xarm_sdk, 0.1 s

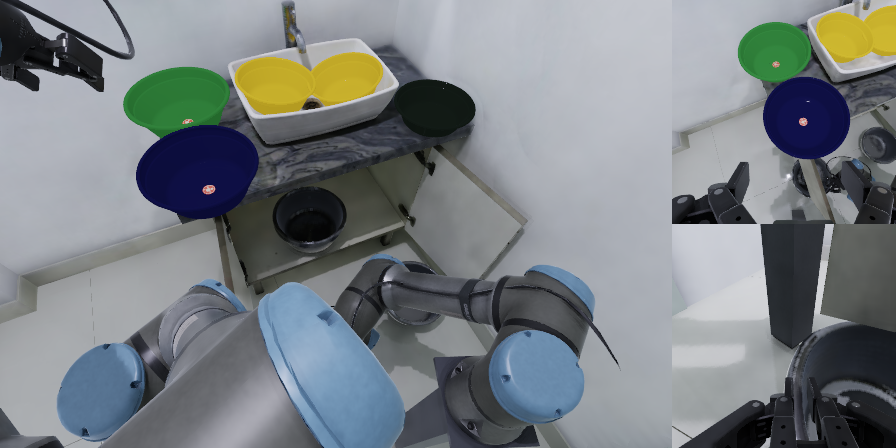R 205 96 175, -59 62 -52, 72 70 2, 16. L 374 369 1237, 49 1 -87, 0 -100 -1, 88. Camera -108 4 1555, 58 -4 -82, -4 -100 3
right.set_servo_cartesian([205.2, 96.1, 175.3, 178.2, -58.9, 135.8])
right.set_gripper_position(158)
left.set_servo_cartesian([374.2, 368.8, 1237.2, -179.5, -29.4, -0.3])
left.set_gripper_position(849)

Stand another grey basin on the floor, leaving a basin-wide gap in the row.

right.set_servo_cartesian([192.1, 125.8, 175.8, 176.7, -58.9, 141.3])
right.set_gripper_position(1)
left.set_gripper_position(850)
